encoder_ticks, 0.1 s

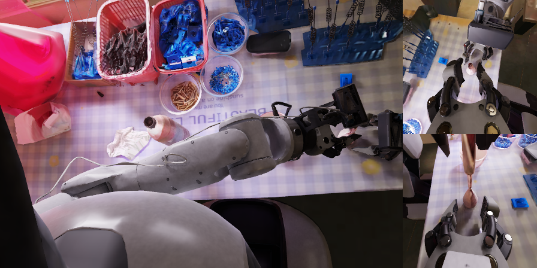R joints -19 -26 -36 -64 -75 -31 -67, 282 -307 37, 3 91 -42, 100 -4 0, 55. L joints 57 -97 -20 -86 70 0 -46, 280 -282 135, 25 -76 -60, -95 -32 0, 27. Camera 136 -181 861, 18 27 -95, 4 -96 -26
1833,1753,1633,1324,1196,1700,1281,55,2698,944,1816,1067,2846,2043,1525,27

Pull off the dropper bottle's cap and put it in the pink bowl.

1830,1747,1636,1318,1204,1702,1292,54,2696,937,1818,1081,2849,2042,1531,27
